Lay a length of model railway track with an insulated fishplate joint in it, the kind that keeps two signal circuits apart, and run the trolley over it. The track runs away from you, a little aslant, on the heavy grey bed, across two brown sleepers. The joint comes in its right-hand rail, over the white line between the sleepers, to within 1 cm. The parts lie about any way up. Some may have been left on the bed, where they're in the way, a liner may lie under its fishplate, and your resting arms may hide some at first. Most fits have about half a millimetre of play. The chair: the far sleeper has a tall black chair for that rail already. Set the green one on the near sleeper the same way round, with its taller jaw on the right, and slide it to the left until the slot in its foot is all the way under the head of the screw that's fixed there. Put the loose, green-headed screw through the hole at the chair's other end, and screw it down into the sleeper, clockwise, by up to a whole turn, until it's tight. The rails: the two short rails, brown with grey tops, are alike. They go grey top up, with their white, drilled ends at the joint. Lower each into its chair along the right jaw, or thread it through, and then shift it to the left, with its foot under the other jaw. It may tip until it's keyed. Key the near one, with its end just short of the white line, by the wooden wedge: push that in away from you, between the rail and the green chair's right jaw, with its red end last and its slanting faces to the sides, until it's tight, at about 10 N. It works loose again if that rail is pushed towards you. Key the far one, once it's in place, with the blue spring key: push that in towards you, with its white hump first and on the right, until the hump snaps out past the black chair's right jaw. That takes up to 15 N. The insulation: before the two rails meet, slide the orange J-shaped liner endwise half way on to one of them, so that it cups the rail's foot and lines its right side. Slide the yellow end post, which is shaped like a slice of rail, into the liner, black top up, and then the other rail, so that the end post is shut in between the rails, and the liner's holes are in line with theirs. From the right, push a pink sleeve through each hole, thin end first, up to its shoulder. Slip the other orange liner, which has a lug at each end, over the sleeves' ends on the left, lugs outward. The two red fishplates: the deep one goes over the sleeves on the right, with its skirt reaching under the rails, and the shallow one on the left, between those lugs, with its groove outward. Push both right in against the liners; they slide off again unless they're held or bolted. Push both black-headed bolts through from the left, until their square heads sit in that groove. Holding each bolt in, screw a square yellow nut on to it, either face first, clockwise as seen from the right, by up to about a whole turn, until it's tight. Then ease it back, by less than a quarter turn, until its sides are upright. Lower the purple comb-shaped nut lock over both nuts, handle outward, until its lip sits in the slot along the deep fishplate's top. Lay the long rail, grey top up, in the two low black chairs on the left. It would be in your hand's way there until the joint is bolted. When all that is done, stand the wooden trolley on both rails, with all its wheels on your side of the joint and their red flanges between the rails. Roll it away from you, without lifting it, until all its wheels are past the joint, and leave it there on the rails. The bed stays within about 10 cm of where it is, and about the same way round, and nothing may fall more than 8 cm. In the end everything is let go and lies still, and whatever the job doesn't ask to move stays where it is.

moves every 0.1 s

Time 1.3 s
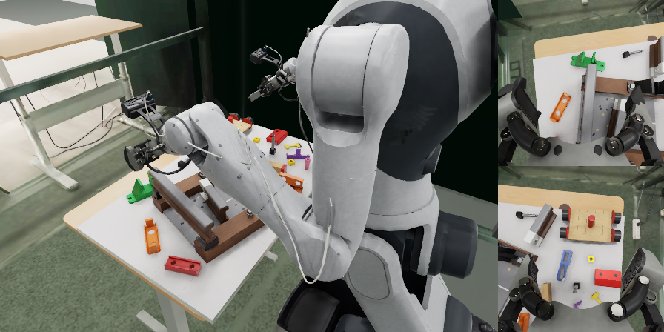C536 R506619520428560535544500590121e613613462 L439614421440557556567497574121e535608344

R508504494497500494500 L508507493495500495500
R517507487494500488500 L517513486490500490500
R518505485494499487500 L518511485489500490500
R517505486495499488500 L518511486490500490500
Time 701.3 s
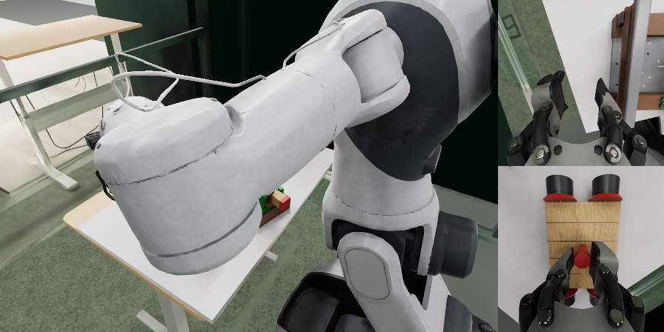C536 R517659514452587486472500596022e620575516 L434623390466586537574500567039e488540300

R501501500500500500479
hold
hold
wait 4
R500486497
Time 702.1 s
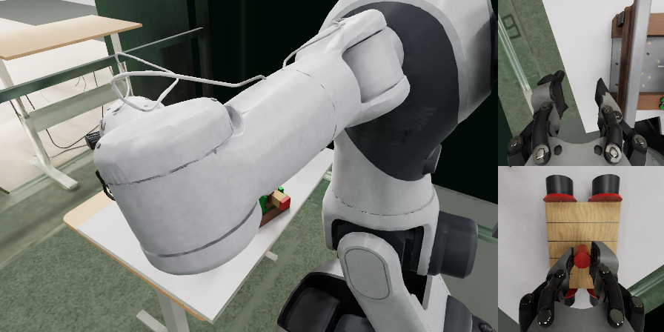C536 R518659513453587486472500596022e620575516 L434623390466586537574500567039e488540300

R500472495
R490461479500497501490
R484459466501495502490
R481459455500493503490
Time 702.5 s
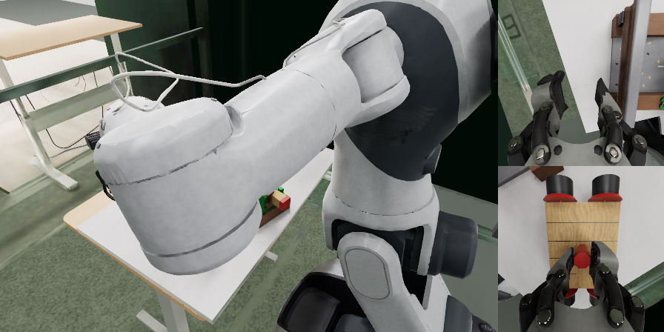C536 R516647503455588484468501595022e620573517 L434623390466586537574500567039e488540300

R481460454500494502490
R480459454500494502490
R480458452499493503490
R480459453499494503490
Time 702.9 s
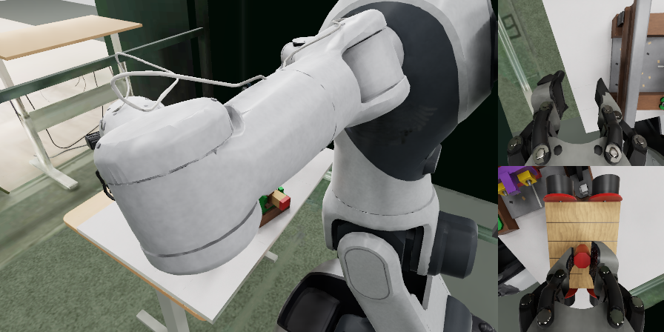C536 R510633485456588480461501592022e614575518 L434623390466586537574500567039e488540300

R481459453500494503490
R483466458500494503490e469503502
R485473463499495503490e471500502
R487477468500495502490
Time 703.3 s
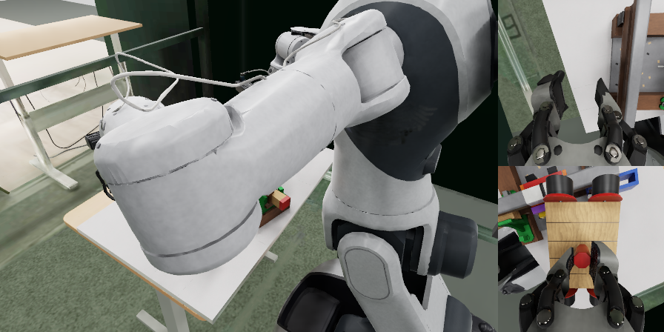C536 R505622469457587478455501589022e603578517 L434623390466586537574500567039e488540300

R491483477500496501490
R490487475500497502490
R489488470500496501490
R488487462500494501490e466494499
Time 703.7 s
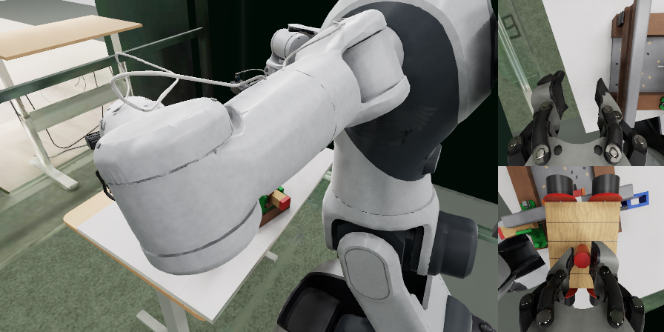C536 R502619458458587475451501587022e594580516 L434623390466586537574500567039e488540300

R490489475500497502490e475488503
R490493477500496502490
R489497470500496501490
R488498463500495501490
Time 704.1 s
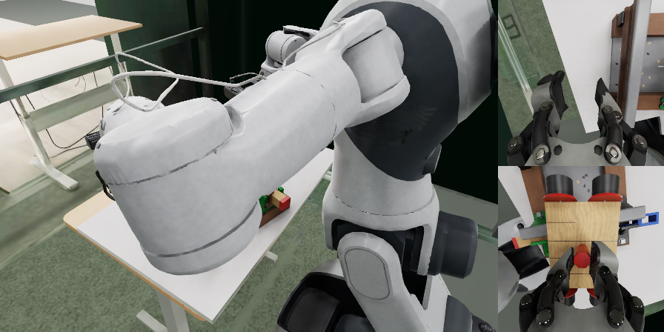C536 R499618447459587473447501585022e584578514 L434623390466586537574500567039e488540300

R491497474500496501490e476491497
R491498475500497501490e475488497
R488499472501496502490
R488500463500495502490
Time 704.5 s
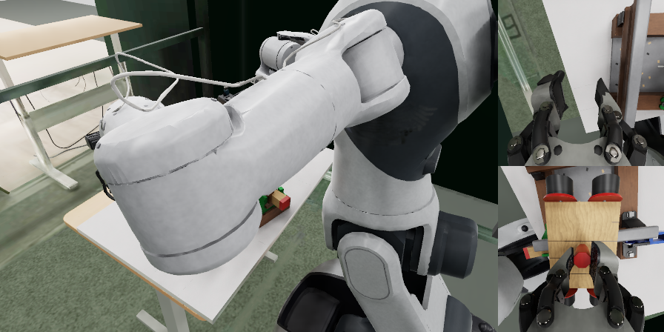C536 R496619436460587471443501582022e574577511 L434623390466586537574500567039e488540300

R491499474500497501490
R492499474500496501490e476491491
R489500469500496501490e472489488
R488500466501495501490
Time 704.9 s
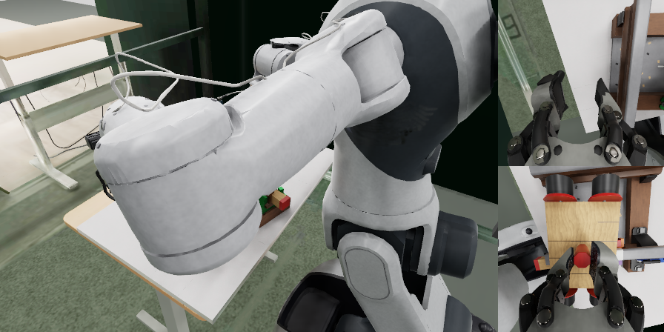C536 R492621425461587469439501579022e564576506 L434623390466586537574500567039e488540300

R491499475500496501490
R493499479500497501490
R493499481
R494498481500498501490e484491491
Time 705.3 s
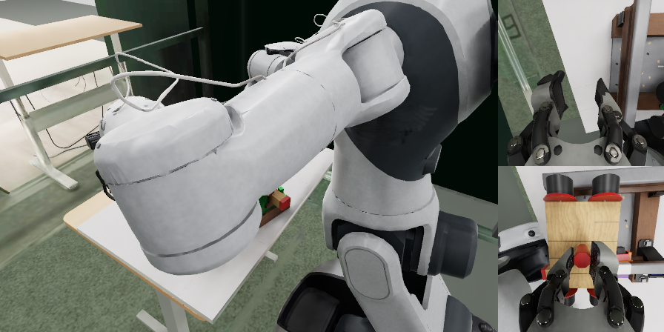C536 R490622416462587468436501577022e558576501 L434623390466586537574500567039e488540300

R494498484e487490494
R494498489500498502490
R496498490
R497498492500498501490
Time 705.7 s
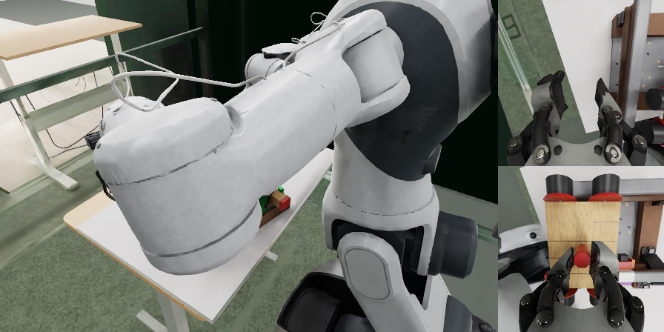C536 R489622412462587467435500576022e555574499 L434623390466586537574500567039e488540300

R496498491
R496498491
R497498491e492493496
R497498494e493493498
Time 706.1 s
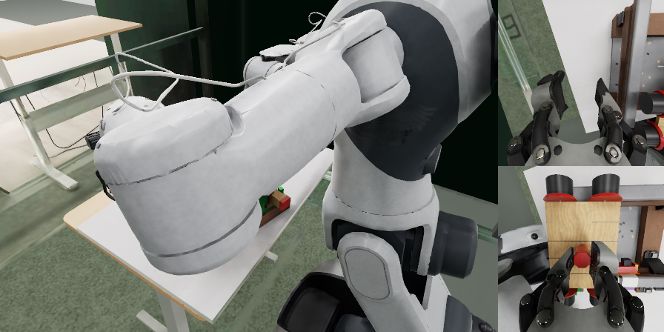C536 R488623409463587467434501575022e553574497 L434623390466586537574500567039e488540300

R497496498
R497496499
R498496499
R498497499
R498497499
R498496499
R499496499
R499496499
R498496499
R498497499
R498497499
R498496499
R498496499
R498500499
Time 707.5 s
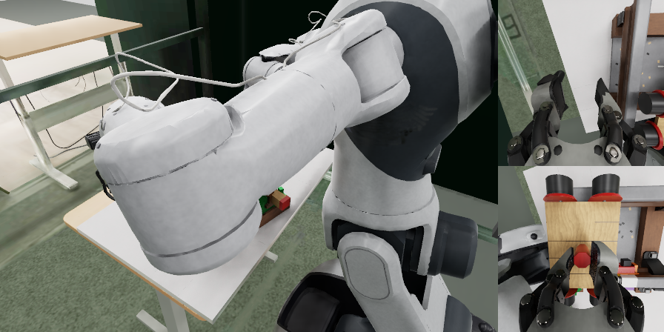C536 R488623409463587467434500575022e552573497 L434623390466586537574500567039e488540300

R498503499
R498504499
R499505499500499501490
R499505499
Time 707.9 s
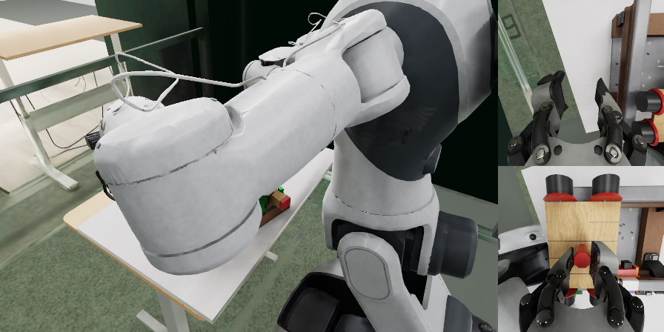C536 R488625409462586467434500575022e553574497 L434623390466586537574500567039e488540300

R499505500
R498503501
hold
R498498500
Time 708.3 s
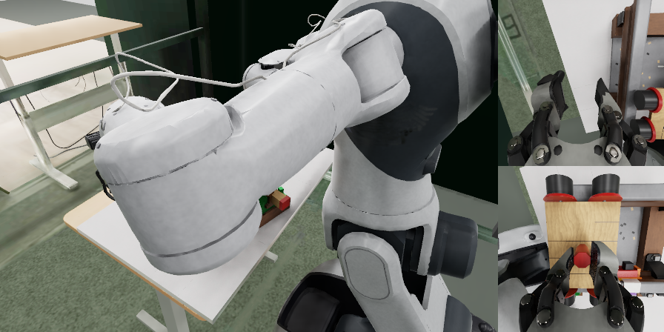C536 R488627409462586467434500575022e553575496 L434623390466586537574500567039e488540300

R499498500
R499498500
R499498500
R499498499
R499498499
R499498499
R499498499
R499498500
R499498500
R499498500
R499498500
R498501499
R498503499
R499506499
R501507499
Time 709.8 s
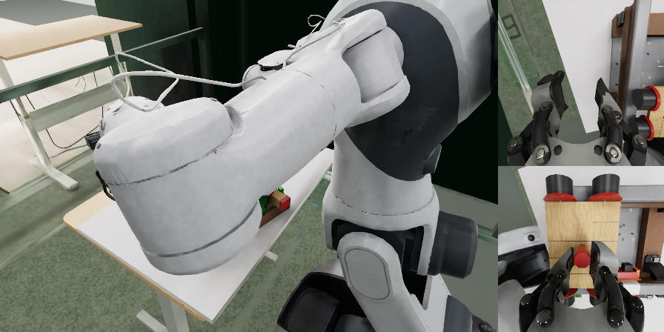C536 R487628409462586467434499575022e553575496 L434623390466586537574500567039e488540300

R501505499
R501502499
R501501499500499500514
R501501499500499500507
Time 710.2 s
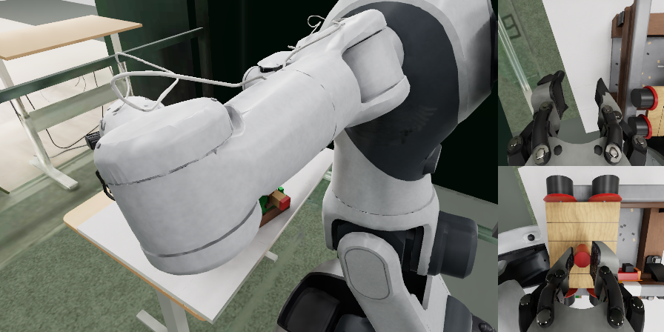C536 R487628409462586466433499575026e553575496 L434623390466586537574500567039e488540300

R501501500500500500505
hold
R501502501
R500502501
R500502501
R501502501
R501502500
R501502500
R501502500
R501502501
R501502501
R501502500
R501502500
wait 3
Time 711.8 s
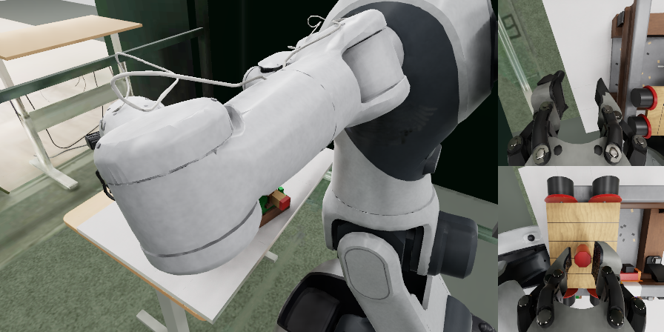C536 R487628409462586466433499575029e553575496 L434623390466586537574500567039e488540300

hold
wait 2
R498500503
R496500505
R490499511
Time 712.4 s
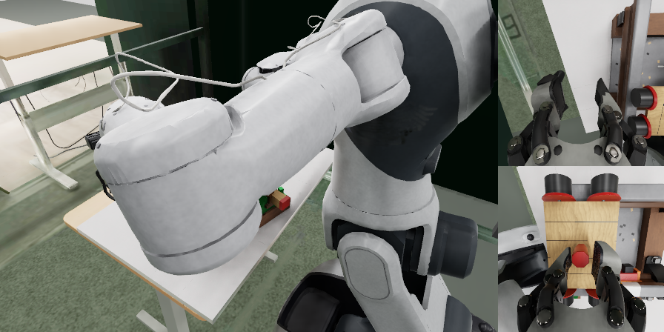C536 R486629410462586466433500574029e553575497 L434623390466586537574500567039e488540300

R484499517
R481498521
R481498522
R481497521
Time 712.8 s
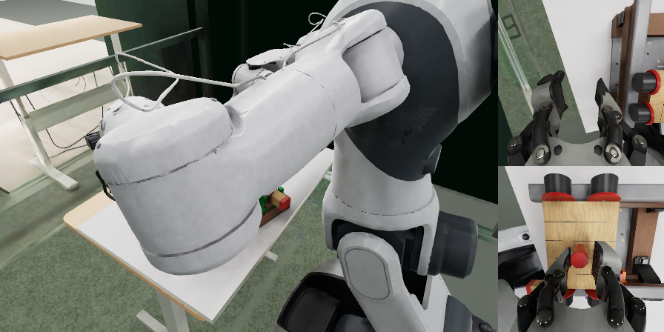C536 R480629417462586466433500574029e554574498 L434623390466586537574500567039e488540300

R481498521
R481498521
R482498521
R481497521
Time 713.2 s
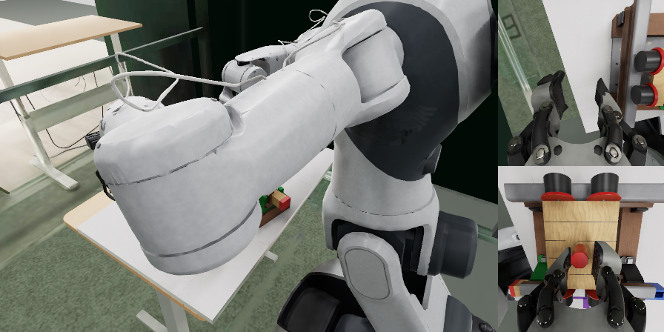C536 R473629424462586466433500574029e554572500 L434623390466586537574500567039e488540300

R481497520
R481497520
R482497520
R482496520
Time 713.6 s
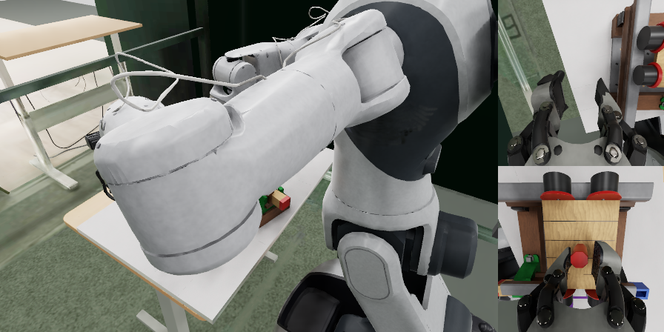C536 R467630432462586466433500574029e554570500 L434623390466586537574500567039e488540300

R482496518e495489500
R488496511e495491500
R491497510
R491498509
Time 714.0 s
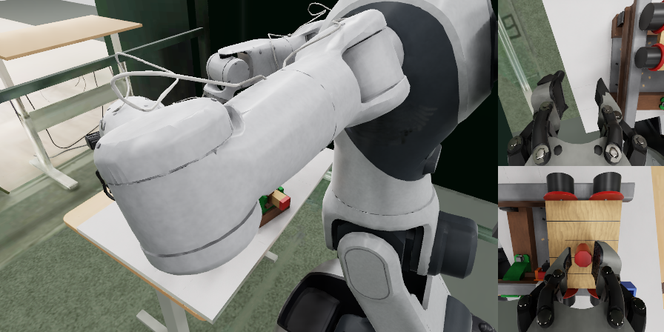C536 R462629438462586467433500575029e552568500 L434623390466586537574500567039e488540300

R490498510
R491497507
R492496505
R493496504
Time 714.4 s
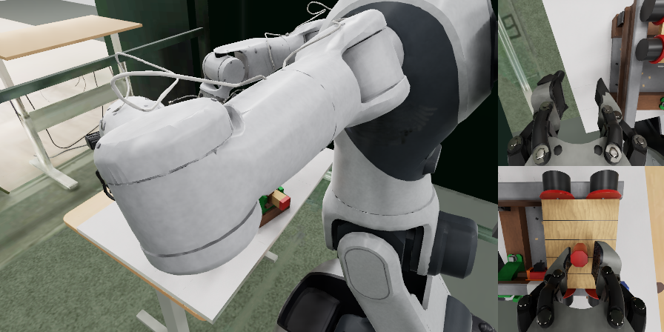C536 R460630441462586467433500575029e552567500 L434623390466586537574500567039e488540300

R495496503
R495496503
R494496504
R494496503
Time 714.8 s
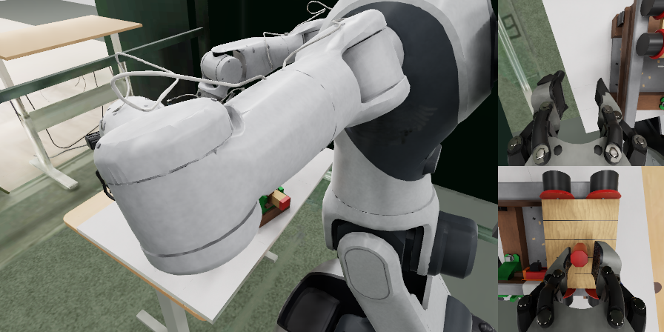C536 R458630443462586467433500575029e551567500 L434623390466586537574500567039e488540300

R496496501
R498496499
R498497499
R498497499
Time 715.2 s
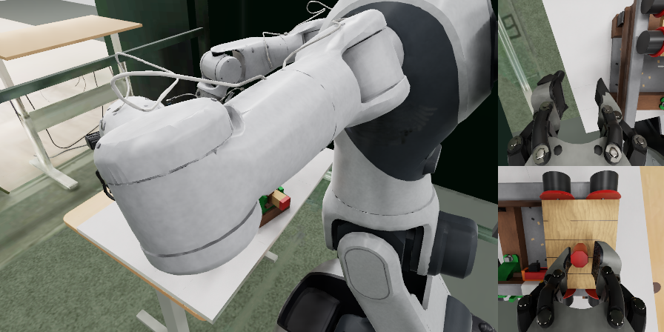C536 R458629443462586467434500575029e551567499 L434623390466586537574500567039e488540300

R498496499
R499496499
R499497499
R499497499
R499497499
R499497499
R499497499
R499497500
R499498500
hold
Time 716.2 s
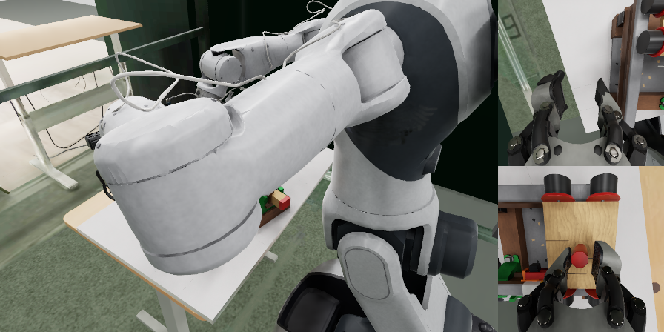C536 R458629443462586467433499575029e551567499 L434623390466586537574500567039e488540300

hold
hold
R500499500500500500521
R500499500500500500521
R500500500500500500514
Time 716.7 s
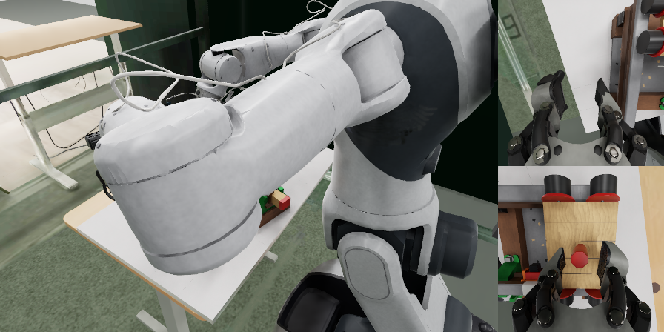C536 R457629443462586466433499575048e551567500 L434623390466586537574500567039e488540300

hold
hold
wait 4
R504491504
R507482507
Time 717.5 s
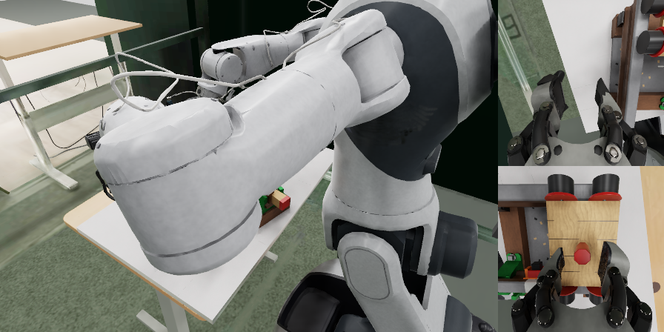C536 R459627443462586466433500574050e552566501 L434623390466586537574500567039e488540300

R507471511
R508466511
R508458511
R508453511
